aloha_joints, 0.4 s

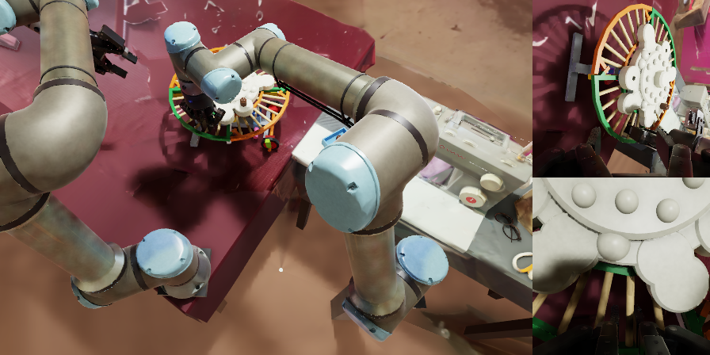R joints 134 -66 79 -104 -90 243, 386 246 195, 0 -1 -100, -33 -94 1, 16. L joints 112 -81 83 -72 -131 206, 460 439 351, 0 -71 -71, 7 -71 70, 60. Camera -198 44 975, 47 3 -88, 3 -100 -1
[1.954, -1.416, 1.457, -1.264, -2.282, 3.596, 0.69, 2.330, -1.145, 1.385, -1.817, -1.575, 4.244, 0.19]

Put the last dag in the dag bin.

[1.954, -1.416, 1.457, -1.264, -2.282, 3.596, 0.69, 2.345, -1.085, 1.298, -1.791, -1.575, 4.422, 0.19]
